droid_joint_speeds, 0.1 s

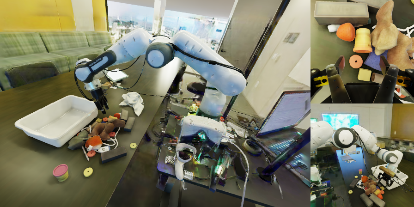R joints 9 64 -10 -64 12 101 -25, 630 45 86, -45 4 -89, -33 92 21, 70. Camera 183 647 634, 16 -83 -53, -95 -28 15

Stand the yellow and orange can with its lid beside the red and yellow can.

[0.00, -0.01, 0.01, -0.02, 0.00, 0.01, 0.00, 0.20]
